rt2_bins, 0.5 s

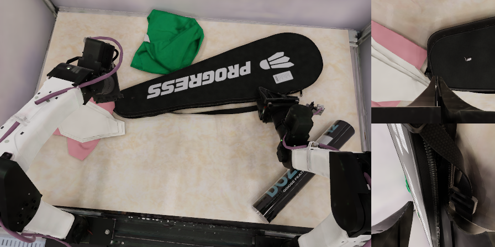R 466 -215 36, 88 14 -45, -44 -4 -89, 35. L 397 257 87, 38 11 -92, 26 -97 -1, 0. Camera 149 3 776, 25 3 -97, 10 -99 -1

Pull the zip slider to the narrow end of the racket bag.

0 103 107 145 94 127 142 150 128 128 128 128 128 128 255
